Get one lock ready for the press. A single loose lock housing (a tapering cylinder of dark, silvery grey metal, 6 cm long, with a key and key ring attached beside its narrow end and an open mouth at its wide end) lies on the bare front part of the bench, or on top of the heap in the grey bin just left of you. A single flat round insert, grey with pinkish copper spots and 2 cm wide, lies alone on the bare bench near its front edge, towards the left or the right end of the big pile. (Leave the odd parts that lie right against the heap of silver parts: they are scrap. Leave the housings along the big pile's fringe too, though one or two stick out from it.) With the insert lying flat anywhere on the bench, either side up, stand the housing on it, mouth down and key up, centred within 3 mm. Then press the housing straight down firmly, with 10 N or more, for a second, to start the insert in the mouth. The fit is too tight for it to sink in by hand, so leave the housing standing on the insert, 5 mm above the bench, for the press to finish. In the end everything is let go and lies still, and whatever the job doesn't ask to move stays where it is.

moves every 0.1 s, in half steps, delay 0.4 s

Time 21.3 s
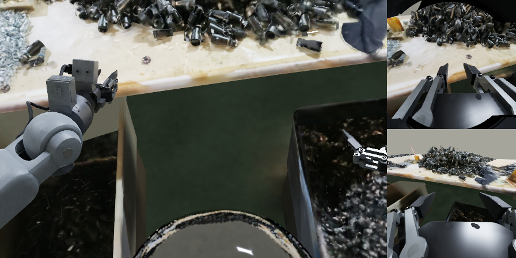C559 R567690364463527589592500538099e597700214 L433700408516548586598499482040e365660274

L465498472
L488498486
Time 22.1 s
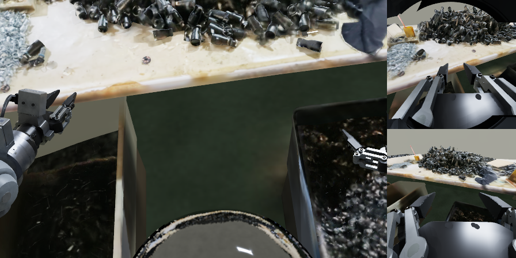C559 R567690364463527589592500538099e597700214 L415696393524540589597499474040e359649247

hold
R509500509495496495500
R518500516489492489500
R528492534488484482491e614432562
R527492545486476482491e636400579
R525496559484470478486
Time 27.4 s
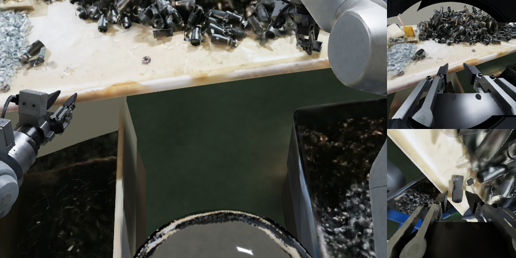C559 R557713429522597507541484590038e554614341 L415696393524540588597499474040e359649247

R498500500500500500476
hold
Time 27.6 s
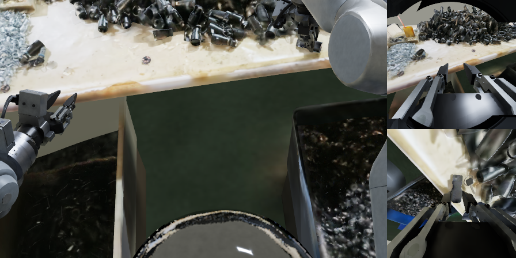C559 R557713429522597507541484590025e554614341 L415696393524540588597499474040e359649247

hold
hold
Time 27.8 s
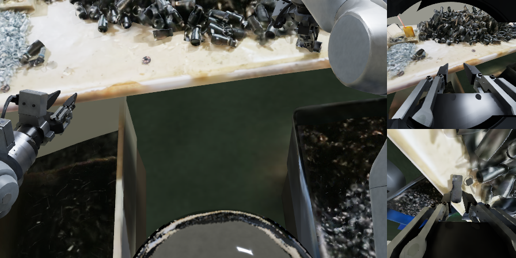C559 R557713429522597507541484590025e555614341 L415696393524540588597499474040e359649247

hold
R496492500504502502490
R496482500505502507490
R488466499511500513490
R480454502518500520490
R450446496525496531490
R430446494530494540490
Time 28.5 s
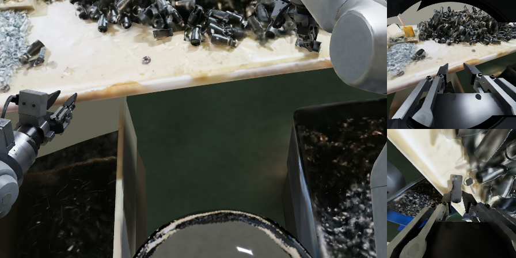C559 R557713429521597508542483589025e556612340 L415696393524540588597499474040e359649247

R396446490535494548490e598438437
R375448487538494555490e596460441
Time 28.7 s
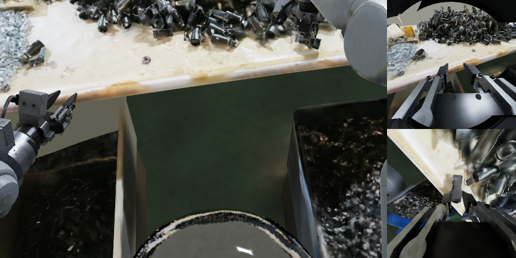C559 R556709430516598513543481588025e561607338 L415696393524540588597499474040e359649247

R355456483538496557490
R345464482533502558490
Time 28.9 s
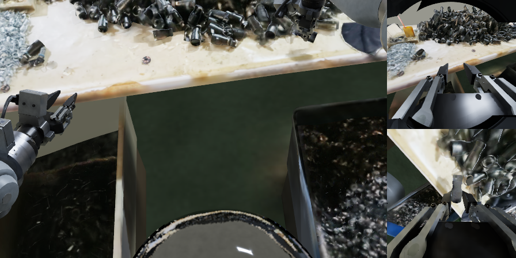C559 R551704431505597524545477586025e569600333 L415696393524540588597499474040e359649247

R331476480529508558490
R329484482528512554490
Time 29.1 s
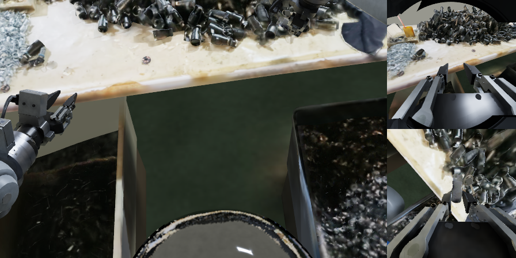C559 R540698432487592538548473583025e580595327 L415696393524540588597499474040e359649247

R335502478523516547490
R337508479519520545490
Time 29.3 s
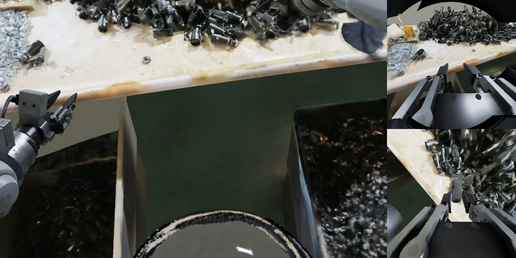C559 R526693432469581551554471579025e589595324 L415696393524540588597499474040e359649247

R341520479517524540490e436586565
R345528482518526536490e407598570
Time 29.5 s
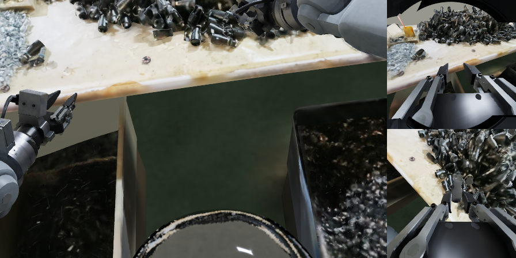C559 R514690432459570559561473574025e593599323 L415696393524540588597499474040e359649247

R363540482518526532490
R381544484519524528490
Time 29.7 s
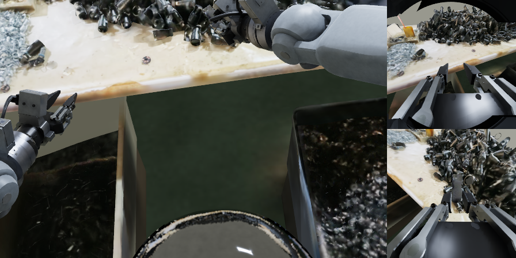C559 R494690431452552570573479565025e591606328 L415696393524540588597499474040e359649247

R414546492515518524490
R432544496514514520490e423598517
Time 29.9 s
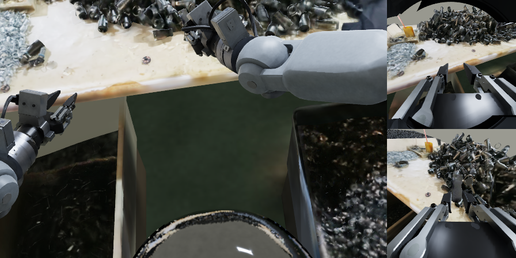C559 R479691431453540579581485556025e583615335 L415696393524540588597499474040e359649247

R465530504511510513490e457580507
R480524502507506511490
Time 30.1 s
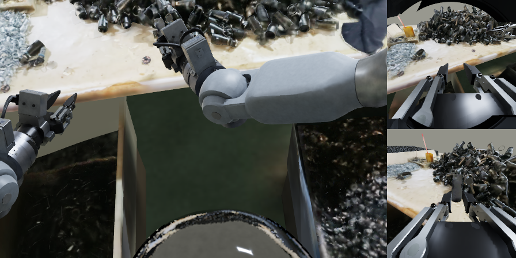C559 R465694429457529586588491547025e572624341 L415696393524540588597499474040e359649247

R497506506503504506490
R500502504
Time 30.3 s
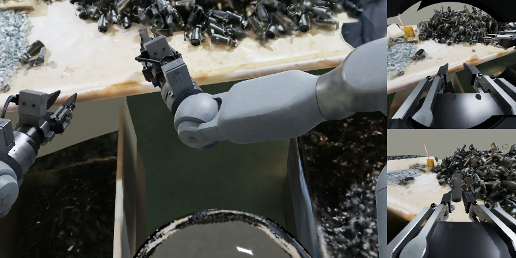C559 R457698427458522588590495544025e563631343 L415696393524540588597499474040e359649247

R502498502
R502498502
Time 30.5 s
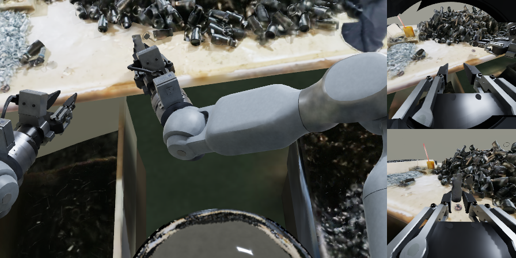C559 R452702427461517590591497540025e558640344 L415696393524540588597499474040e359649247

R502498502
R502498502
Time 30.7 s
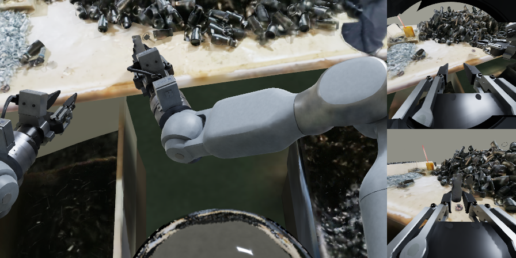C559 R452703428462514591592499539025e557642344 L415696393524540588597499474040e359649247

R502498502
R504498502
R502498502
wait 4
R506508503504500500490
R510514503506500501490
R512524501504500500490
R508520501504500500490e508532497
R508518501e510534497
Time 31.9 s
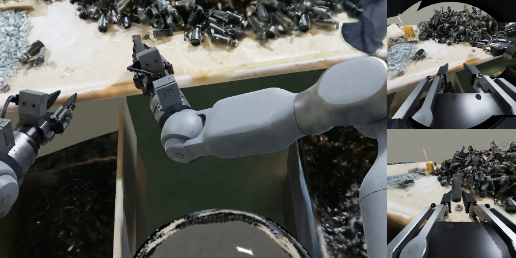C559 R452702428462514591592499539025e557643344 L415696393524540588597499474040e359649247

R510520501502502500490
R506512501
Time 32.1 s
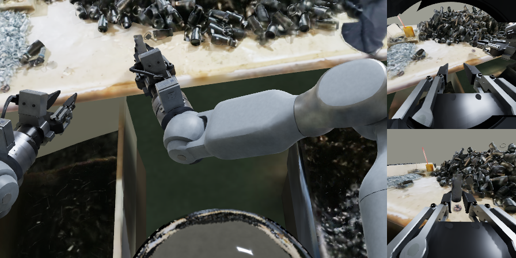C559 R453704428462512592592499539025e557644344 L415696393524540588597499474040e359649247

R502512500
R500510500
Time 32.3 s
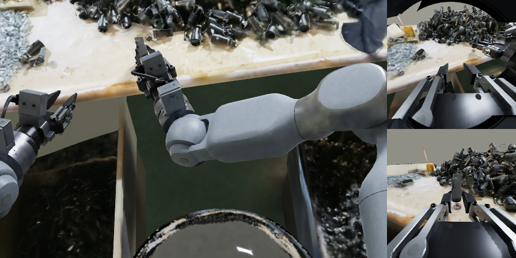C559 R453705428461510592592499539025e557647344 L415696393524540588597499474040e359649247

R498506498
R498502498
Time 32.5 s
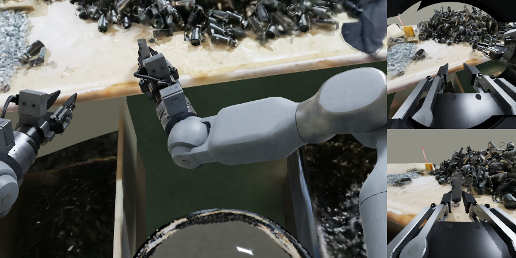C559 R454707429462509592592498538025e558649343 L415696393524540588597499474040e359649247

R498502498
R498502498
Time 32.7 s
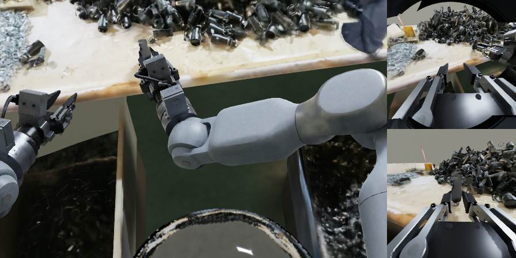C559 R454707429462509592592498538025e558649343 L415696393524540588597499474040e359649247

R498502498
R498502498
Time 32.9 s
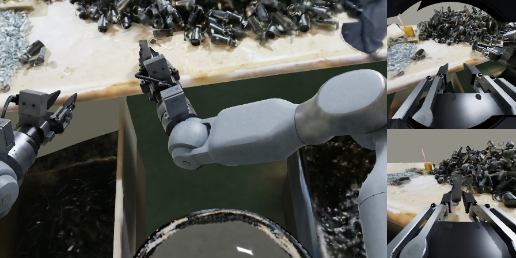C559 R454708429462509592592498538025e557650343 L415696393524540588597499474040e359649247

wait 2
R498504496
R498508496502500502490
R498512496
R502514500
R504512500498500498490
R504514498e508514497
R504518496e510516497
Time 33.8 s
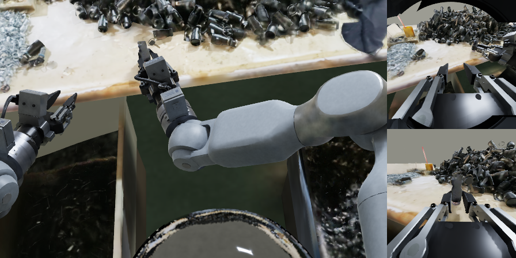C559 R454709428462508592592499539025e557651343 L415696393524540588597499474040e359649247

R507522495496502498490
R507528493495502495490
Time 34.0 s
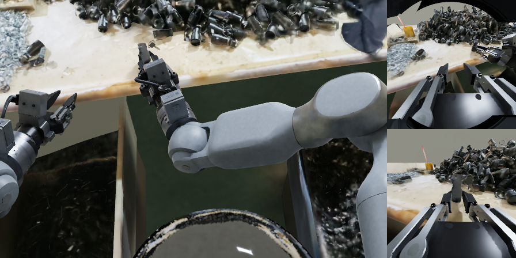C559 R454709428462508592592499539025e557651343 L415696393524540588597499474040e359649247

R507530491495500495490
R507530491495500495490
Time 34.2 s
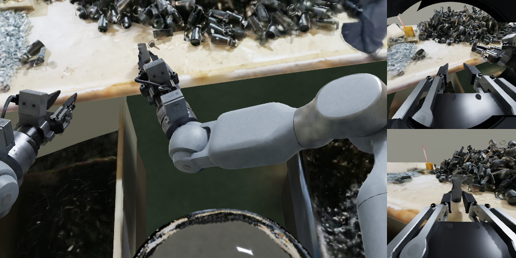C559 R453709428461508592592498539025e557652343 L415696393524540588597499474040e359649247

R507530493494500497490
R507528493494502497490
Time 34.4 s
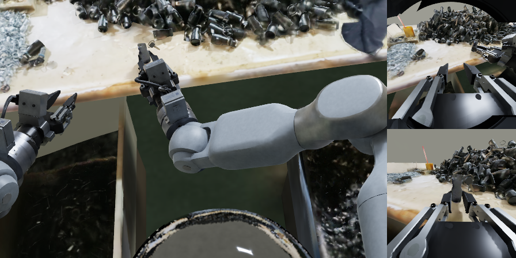C559 R453709428461507592592498539025e558653343 L415696393524540588597499474040e359649247

R509528493495502495490
R509530493495502495490
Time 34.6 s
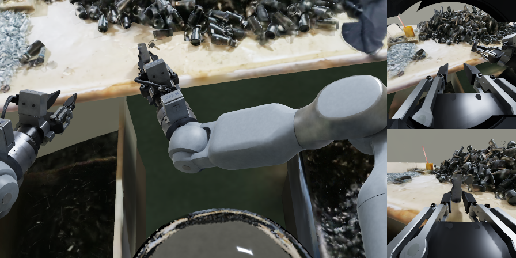C559 R453709428461507592592498539025e558653343 L415696393524540588597499474040e359649247

R507530493495500495490
R507528493495500495490
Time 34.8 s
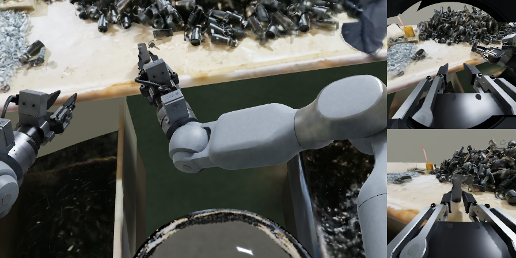C559 R453709428461507592592498539025e558653343 L415696393524540588597499474040e359649247

R507528493495500495490
R507528493495502495490
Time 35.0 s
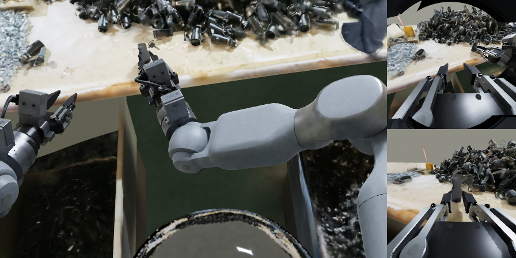C559 R453709428461508592592498539025e558653343 L415696393524540588597499474040e359649247

R507528493494502497490
R507528493494500497490
R507530493494500497490
R509530493495502495490
R509528493495502495490
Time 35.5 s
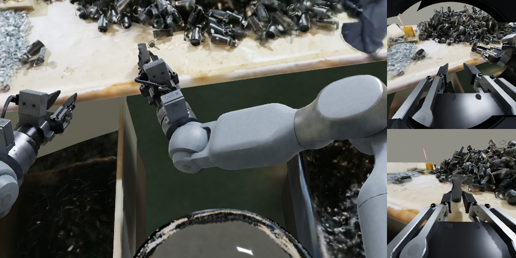C559 R453709428461508592592498539025e558653343 L415696393524540588597499474040e359649247

R507528493495502495490
R507528493494500497490
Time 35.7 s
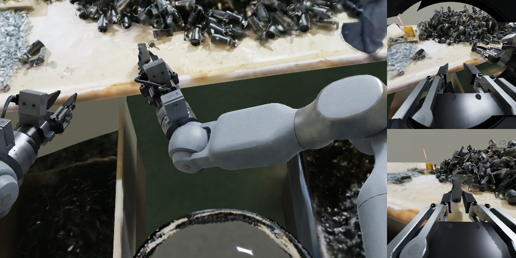C559 R453709428461508592592498539025e558653343 L415696393524540588597499474040e359649247

R509528493494500497490
R507530493495500495490
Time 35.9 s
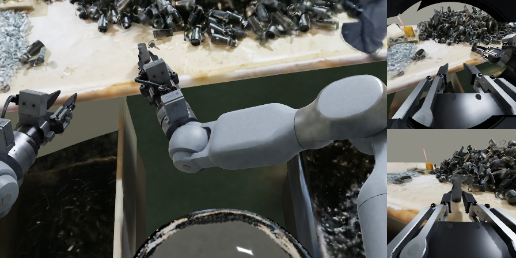C559 R453709428461508592592498539025e558653343 L415696393524540588597499474040e359649247

R507530493495502495490
R507528493495502495490
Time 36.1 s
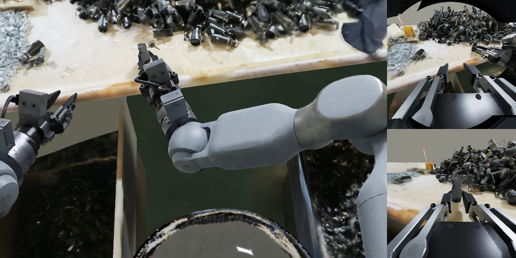C559 R453709428461508592592498539025e558653343 L415696393524540588597499474040e359649247

R509528493495502495490
R509528493495500495490
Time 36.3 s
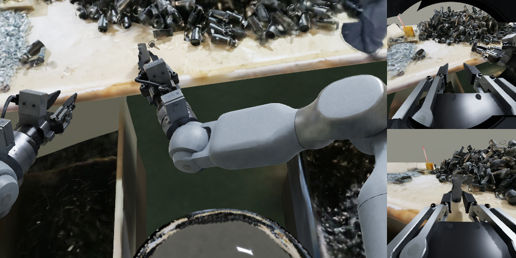C559 R453709428461508592592499539025e558653343 L415696393524540588597499474040e359649247

R507528493494500497490
R506516497496502498490
